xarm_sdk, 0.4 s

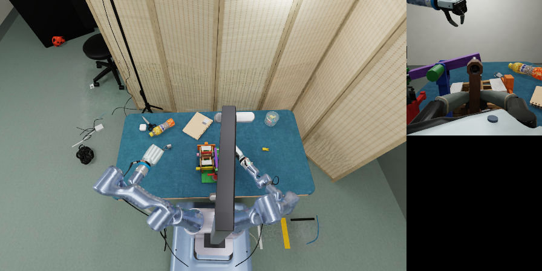R 436 -73 145, -5 100 0, 100 5 -3, 13, tips -6 78 131, -4 116 138, -12 86 85, -30 86 81, -49 91 78. L 352 317 270, 32 5 -94, 82 -51 26, 19, tips -8 73 134, -6 118 140, 5 86 85, 23 87 81, 41 93 78. Camera -154 43 1403, 49 1 -87, -1 -100 -1
right.set_servo_cartesian([436.0, -73.3, 145.3, -93.1, -88.5, 5.8])
right.set_gripper_position(108)
right.move_thumb(-6.0, 78.0, 131.1)
right.move_index(-4.0, 116.0, 138.1)
right.move_middle(-12.2, 85.8, 85.3)
right.move_ring(-30.0, 85.6, 80.6)
right.move_little(-49.2, 90.8, 78.0)
left.set_servo_cartesian([352.0, 316.9, 270.4, 164.8, -11.8, 61.5])
left.set_gripper_position(163)
left.move_thumb(-8.1, 72.8, 133.5)
left.move_index(-5.9, 117.6, 140.3)
left.move_middle(4.6, 85.7, 85.3)
left.move_ring(22.6, 86.9, 81.1)
left.move_little(41.1, 93.4, 78.4)

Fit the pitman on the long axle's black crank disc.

right.set_servo_cartesian([435.6, -61.5, 144.9, -88.5, -88.4, 1.3])
right.set_gripper_position(0)
right.move_thumb(-6.0, 77.9, 131.2)
right.move_index(-4.0, 115.7, 138.0)
right.move_ring(-30.1, 85.5, 80.8)
right.move_little(-49.1, 90.8, 77.9)
left.set_servo_cartesian([352.0, 316.8, 270.4, 164.8, -11.7, 61.4])
left.set_gripper_position(215)
left.move_index(-5.9, 116.8, 140.0)
left.move_middle(4.7, 85.7, 85.5)
